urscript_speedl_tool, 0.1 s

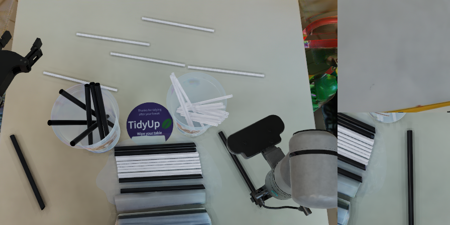R 207 738 49, 9 99 -4, 89 -6 46, 31. L -307 646 346, 25 26 93, 97 -1 -25, 64. Camera 849, 0 96 29, 100 0 0

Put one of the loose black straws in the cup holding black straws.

speedl(in_tool([-0.002, -0.002, 0.029, 0.00, 0.00, 0.00]), a=5) # right
rq_move(137) # right
speedl(in_tool([0.000, 0.000, 0.000, 0.00, 0.00, 0.00]), a=5) # left
rq_move(0) # left
